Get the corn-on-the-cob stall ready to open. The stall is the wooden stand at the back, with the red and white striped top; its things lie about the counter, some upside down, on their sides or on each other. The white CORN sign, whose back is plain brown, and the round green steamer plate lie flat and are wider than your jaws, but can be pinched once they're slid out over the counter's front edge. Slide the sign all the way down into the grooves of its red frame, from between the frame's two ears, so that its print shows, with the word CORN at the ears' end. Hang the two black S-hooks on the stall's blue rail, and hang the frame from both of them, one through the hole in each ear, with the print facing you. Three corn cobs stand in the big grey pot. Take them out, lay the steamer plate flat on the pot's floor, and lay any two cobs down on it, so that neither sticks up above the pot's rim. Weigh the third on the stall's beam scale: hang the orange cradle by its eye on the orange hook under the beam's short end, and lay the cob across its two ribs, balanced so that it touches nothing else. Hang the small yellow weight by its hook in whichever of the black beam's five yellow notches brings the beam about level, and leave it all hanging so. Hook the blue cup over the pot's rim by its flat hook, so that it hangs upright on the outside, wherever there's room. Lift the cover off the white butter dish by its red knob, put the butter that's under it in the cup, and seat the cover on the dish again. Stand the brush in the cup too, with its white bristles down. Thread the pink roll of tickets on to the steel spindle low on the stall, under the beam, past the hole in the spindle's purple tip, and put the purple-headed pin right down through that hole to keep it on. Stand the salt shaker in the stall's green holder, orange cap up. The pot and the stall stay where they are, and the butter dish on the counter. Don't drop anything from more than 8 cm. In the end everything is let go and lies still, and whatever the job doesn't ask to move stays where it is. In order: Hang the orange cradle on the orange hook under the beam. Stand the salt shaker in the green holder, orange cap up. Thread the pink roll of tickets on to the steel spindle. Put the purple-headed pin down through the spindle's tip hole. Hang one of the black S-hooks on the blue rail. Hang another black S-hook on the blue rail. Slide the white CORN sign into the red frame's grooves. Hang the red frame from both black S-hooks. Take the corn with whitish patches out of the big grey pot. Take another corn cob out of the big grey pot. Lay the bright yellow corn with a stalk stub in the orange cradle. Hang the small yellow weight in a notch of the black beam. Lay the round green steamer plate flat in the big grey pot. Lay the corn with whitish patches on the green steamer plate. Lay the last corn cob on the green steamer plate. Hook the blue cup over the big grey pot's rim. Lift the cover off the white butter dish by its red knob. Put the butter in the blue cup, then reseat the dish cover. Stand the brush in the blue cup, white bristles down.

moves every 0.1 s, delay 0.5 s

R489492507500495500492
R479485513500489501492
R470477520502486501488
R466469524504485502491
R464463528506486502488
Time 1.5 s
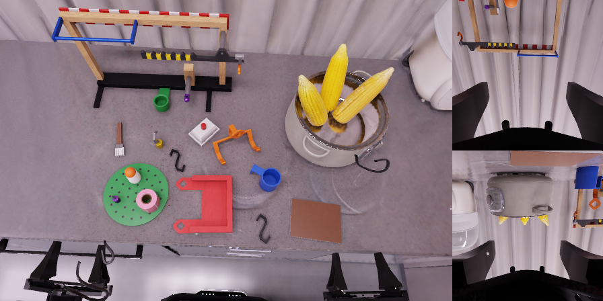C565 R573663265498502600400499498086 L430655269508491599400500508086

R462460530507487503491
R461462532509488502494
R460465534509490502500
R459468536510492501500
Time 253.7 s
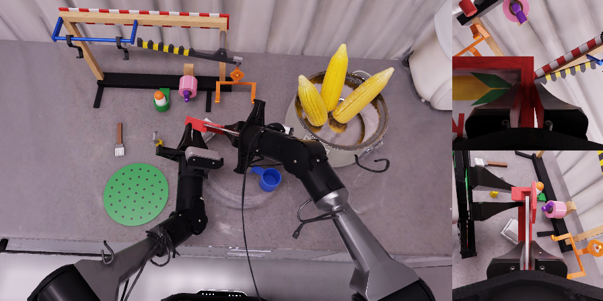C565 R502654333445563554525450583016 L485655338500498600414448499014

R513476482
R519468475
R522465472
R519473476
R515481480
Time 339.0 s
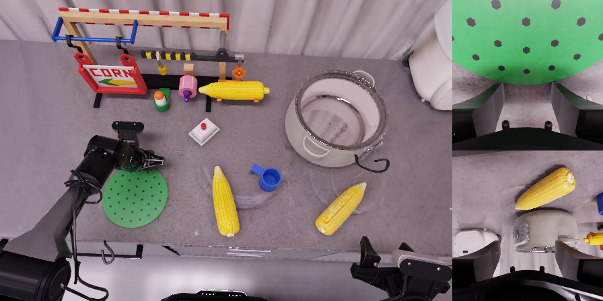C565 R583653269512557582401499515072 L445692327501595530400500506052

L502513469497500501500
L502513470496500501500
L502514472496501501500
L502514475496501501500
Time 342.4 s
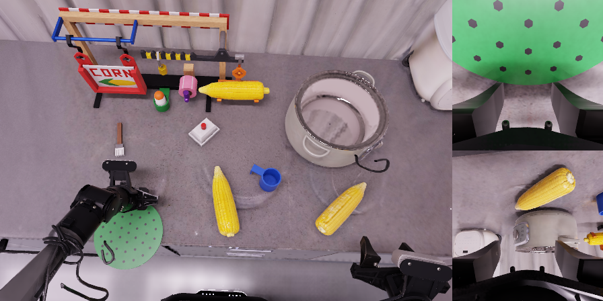C565 R583653269512557582401499515072 L445692304501594533400499505052

R466514514505480492480 L500499506
R460511513507478492486 L500489507
R455509512509476492494 L499479508500500500500
R445506510512473493500 L493468504505499499500
R440504510514471493500 L488461499510498498500
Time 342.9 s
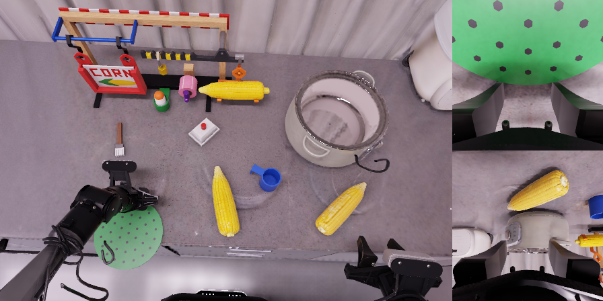C565 R579656271505556583400502505050 L445692304501594533400499505052

R434502508515470494500 L479451491516497497500
R431501507516470495500 L473447484519497497500
R430501503517471495500 L468446475523497498500
R430501499519471495500 L467446470526496499500
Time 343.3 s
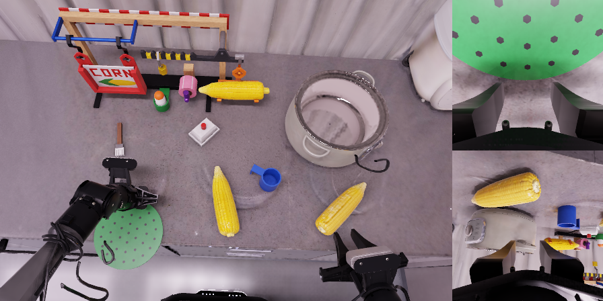C565 R563661275483550585404511474031 L444689304500595531400498506052

R430501492520471495500 L470450466528496500500
R430500487522472495500 L472453467529495501500
R431498485524473493500 L478461469527496503500
R433496485526476492500 L482467470524496504500
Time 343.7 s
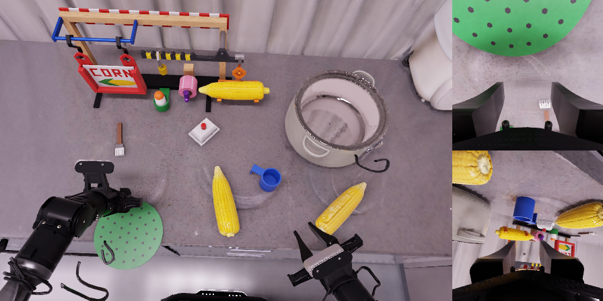C565 R543665278460543581416519449031 L437674299502589546400501503052

R434495488528479491500 L487474478520497504500
R433493490531480490500 L491479485516497503500
R434495488533482489500 L495486496511498502500
R435498485535483488500 L497490505507499501500
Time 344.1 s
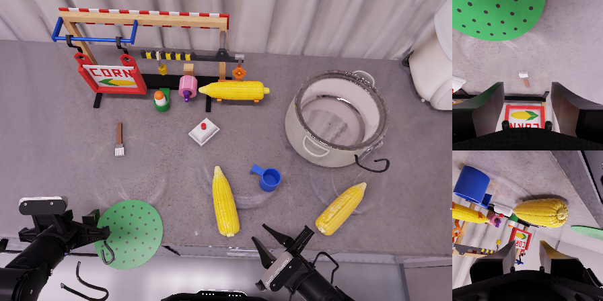C565 R520670277438536569440535428031 L426660284500574567400501498052

R443502483533486489500 L498491510504499500500
R451504483531488490500 L498490512504499500500
R459507483527490491500 L498490512504499500500
R463508482526491492500 L498490513504500500500
